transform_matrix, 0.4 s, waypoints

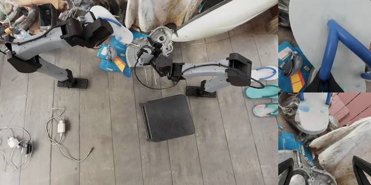R 176 -30 235, 79 59 -13, 47 -47 74, 97. L 223 174 279, 74 -10 -67, 38 -77 52, 5. Camera -204 -29 890, 19 1 -98, 7 -100 0
right matrix: -0.382 0.473 0.794 0.176 0.650 -0.473 0.595 -0.030 0.657 0.743 -0.127 0.235; gripper: 0.097
left matrix: 0.564 0.375 0.735 0.223 0.634 -0.767 -0.095 0.174 0.528 0.520 -0.671 0.279; gripper: 0.005

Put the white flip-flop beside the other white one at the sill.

right matrix: -0.440 0.484 0.757 0.174 0.616 -0.450 0.646 -0.004 0.653 0.750 -0.100 0.249; gripper: 0.098
left matrix: 0.513 0.356 0.781 0.222 0.668 -0.737 -0.102 0.166 0.540 0.574 -0.616 0.292; gripper: 0.000
